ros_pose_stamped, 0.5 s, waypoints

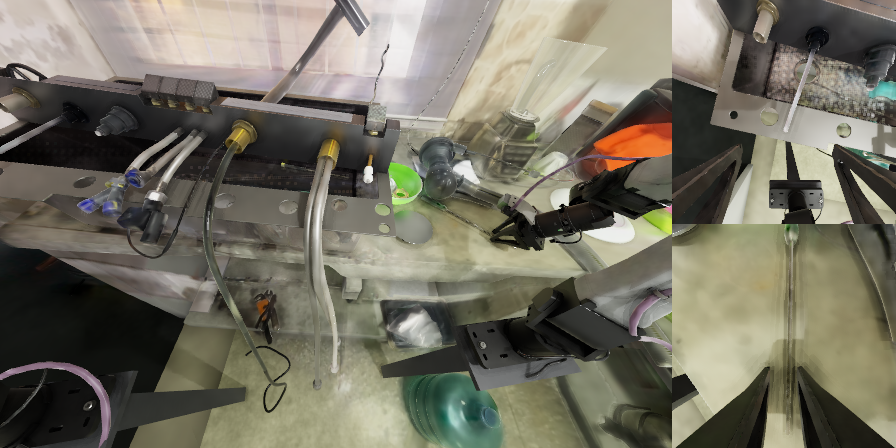R 242 -522 17, 34 36 -87, 70 -71 -1, 27. L 271 442 314, 45 -1 -89, 1 -100 2, 90. Camera -17 -15 463, 59 -13 -80, -13 -99 6
right_pose: {position: {x: 0.2415, y: -0.5218, z: 0.0166}, orientation: {x: -0.894, y: -0.367, z: -0.234, w: 0.104}}
right_gripper: {position: 0.0269}
left_pose: {position: {x: 0.2710, y: 0.4419, z: 0.3135}, orientation: {x: 0.973, y: 0.008, z: 0.231, w: 0.006}}
left_gripper: {position: 0.0896}

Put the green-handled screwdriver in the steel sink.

right_pose: {position: {x: 0.2443, y: -0.5242, z: 0.0113}, orientation: {x: -0.897, y: -0.360, z: -0.236, w: 0.103}}
right_gripper: {position: 0.0266}
left_pose: {position: {x: 0.2709, y: 0.4420, z: 0.3136}, orientation: {x: 0.973, y: 0.008, z: 0.231, w: 0.006}}
